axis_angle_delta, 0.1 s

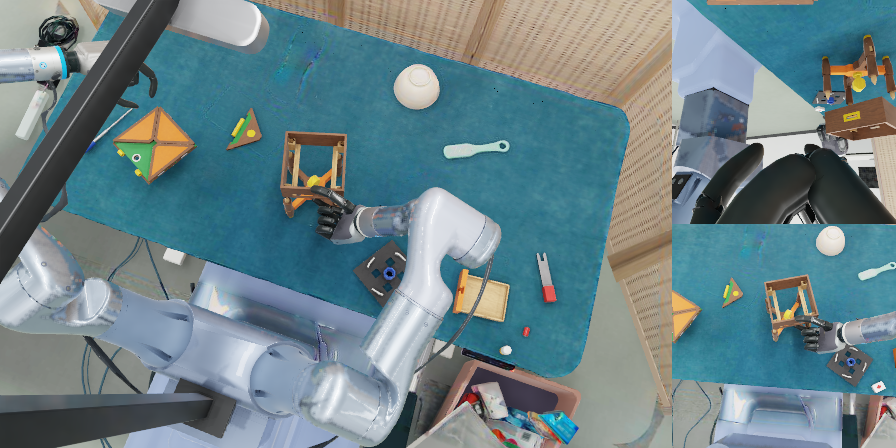R 360 -21 175, 55 83 -2, -2 -1 -100, 51, tips -24 85 126, -42 125 148, -39 76 93, -50 75 74, -64 75 60. L 396 353 279, -36 -67 -64, 88 -47 -1, 29, tips 11 94 121, 34 115 149, 30 72 85, 43 78 70, 57 75 56. Camera 7 -193 1224, 28 10 -95, 34 -94 0

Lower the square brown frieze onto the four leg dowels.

right position: 0.0 0.8 -0.4; rotation: 0.20 -0.50 0.84 1.8; gripper: 0.4; thumb: 0.0 0.0 0.0
left position: 0.0 0.0 0.0; gripper: 3.4; thumb: 0.0 0.0 0.0; index: 0.0 -0.1 0.0; ring: 0.0 0.0 0.0
